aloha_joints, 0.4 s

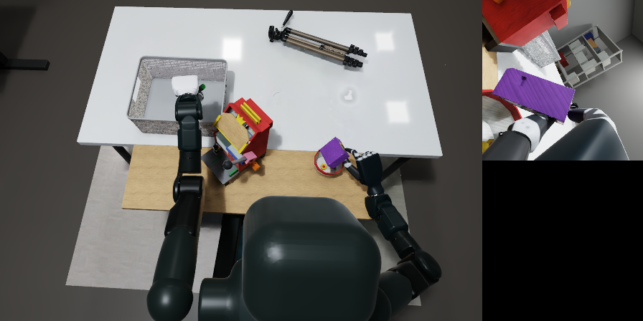R joints -20 -47 36 20 -35 -14 -51, 485 -279 151, 66 75 1, 39 -34 86, 9, tips -32 67 212, -23 95 205, -28 67 143, -46 80 131, -69 90 130. L joints -64 9 13 27 97 3 -49, 677 232 223, 53 -17 -83, 80 44 41, 17, tips 8 75 217, 2 113 213, 16 73 152, 34 84 140, 58 94 142. Camera 22 49 1137, 39 3 -92, 3 -100 -1
[-1.109, 0.164, 0.232, 0.467, 1.687, 0.058, -0.856, 0.17, 0.008, 0.075, 0.217, 0.002, 0.113, 0.213, 0.016, 0.073, 0.152, 0.034, 0.084, 0.140, 0.058, 0.094, 0.142, -0.348, -0.827, 0.622, 0.342, -0.608, -0.249, -0.882, 0.09, -0.032, 0.067, 0.212, -0.023, 0.095, 0.205, -0.028, 0.067, 0.143, -0.046, 0.080, 0.131, -0.069, 0.090, 0.130]

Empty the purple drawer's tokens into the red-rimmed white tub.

[-1.087, 0.164, 0.249, 0.644, 1.671, 0.067, -0.656, 0.00, 0.008, 0.074, 0.218, 0.002, 0.113, 0.213, 0.016, 0.073, 0.152, 0.034, 0.084, 0.140, 0.058, 0.094, 0.142, -0.372, -0.952, 0.661, 0.103, -0.642, -0.067, -0.725, 0.00, -0.032, 0.067, 0.212, -0.023, 0.095, 0.205, -0.028, 0.067, 0.143, -0.046, 0.080, 0.131, -0.069, 0.090, 0.130]
